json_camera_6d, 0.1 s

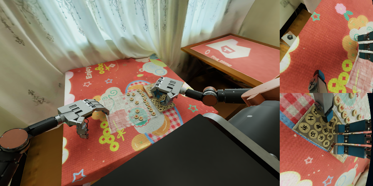R 133 46 765, 0 61 79, 45 71 -54, 15, tips -98 -69 133, -91 -99 128, -62 -108 119, -36 -123 114. L -277 189 628, -19 79 58, 10 -58 81, 144, tips -104 36 147, -158 206 127, -127 221 126, -95 234 127. Base. Head -32 46. Camera 614, 0 -70 -71
{"right": {"position": [0.133, 0.046, 0.765], "rotation": [0.894, -0.354, 0.276, 0.448, 0.710, -0.543], "gripper": 0.015, "thumb": [-0.098, -0.069, 0.133], "index": [-0.091, -0.099, 0.128], "middle": [-0.062, -0.108, 0.119], "ring": [-0.036, -0.123, 0.114]}, "left": {"position": [-0.277, 0.189, 0.628], "rotation": [-0.977, -0.210, -0.028, 0.101, -0.577, 0.811], "gripper": 0.144, "thumb": [-0.104, 0.036, 0.147], "index": [-0.158, 0.206, 0.127], "middle": [-0.127, 0.221, 0.126], "ring": [-0.095, 0.234, 0.127]}, "base": [0.000, 0.000, 0.000], "head": [-0.556, 0.801]}

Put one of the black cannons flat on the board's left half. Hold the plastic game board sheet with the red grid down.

{"right": {"position": [0.141, 0.049, 0.762], "rotation": [0.894, -0.353, 0.276, 0.448, 0.710, -0.543], "gripper": 0.015, "thumb": [-0.099, -0.070, 0.133], "index": [-0.092, -0.100, 0.129], "middle": [-0.062, -0.108, 0.118], "ring": [-0.036, -0.123, 0.114]}, "left": {"position": [-0.277, 0.189, 0.628], "rotation": [-0.977, -0.212, -0.029, 0.101, -0.577, 0.810], "gripper": 0.144, "thumb": [-0.104, 0.036, 0.147], "index": [-0.157, 0.205, 0.127], "middle": [-0.127, 0.221, 0.126], "ring": [-0.095, 0.235, 0.127]}, "base": [0.000, 0.000, 0.000], "head": [-0.555, 0.801]}
